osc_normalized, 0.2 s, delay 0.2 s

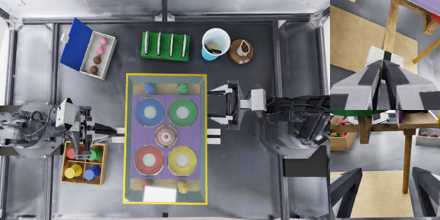R 79 -128 154, 2 100 -5, 100 -2 -1, 57. L -9 156 179, -3 -90 -43, -91 -15 38, 0. Camera -2 -7 865, 9 1 -100, 0 -100 -1

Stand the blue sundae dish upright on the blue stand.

[0.000, 0.000, 0.000, 0.000, 0.000, 0.000, -1.00, -0.148, 0.146, 0.017, 0.217, -0.178, -0.218, -0.78]
